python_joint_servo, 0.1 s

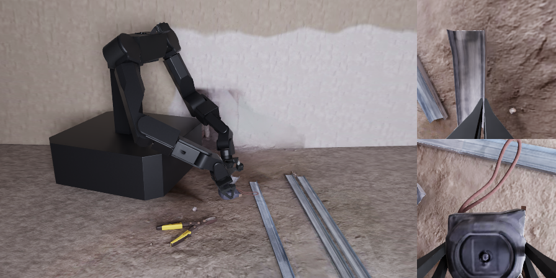R joints -33 25 53 -51 -45 23 41, 471 -181 94, 21 36 -91, 64 -75 -15, 81. L joints 25 -7 -44 54 -21 -46 -31, 407 52 49, 20 -20 -96, -98 1 -21, 2. Camera 904 -1604 878, -32 88 -34, 94 34 0
right.servo_j([-0.570, 0.438, 0.924, -0.883, -0.778, 0.394, 0.719])
right.gripper.move(0.081)
left.servo_j([0.442, -0.130, -0.765, 0.939, -0.374, -0.811, -0.546])
left.gripper.move(0.002)

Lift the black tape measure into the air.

right.servo_j([-0.572, 0.462, 0.866, -0.876, -0.915, 0.468, 0.772])
right.gripper.move(0.041)
left.servo_j([0.469, -0.106, -0.786, 0.841, -0.409, -0.766, -0.491])
left.gripper.move(0.000)
